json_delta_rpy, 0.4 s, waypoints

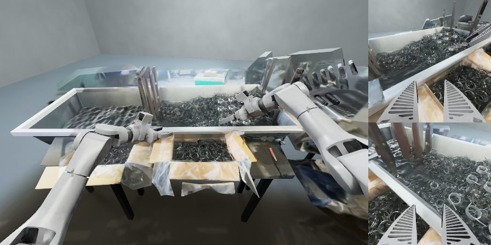R 755 -217 280, 54 44 -72, 63 -77 1, 63. L 666 121 268, 70 -51 -50, -59 -81 0, 63. Base. Camera 53 26 776, 81 -1 -59, -1 -100 0

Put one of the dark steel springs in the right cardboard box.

{"right": {"rotation": {"roll": 0.0, "pitch": 0.2, "yaw": -0.2}}, "left": {"position": {"x": 0.1, "y": 0.4, "z": 0.0}, "rotation": {"roll": 0.0, "pitch": 0.2, "yaw": 0.1}, "grip": 0.54}, "base": {"forward": 18.2, "left": -7.5, "turn_left": -0.5}}
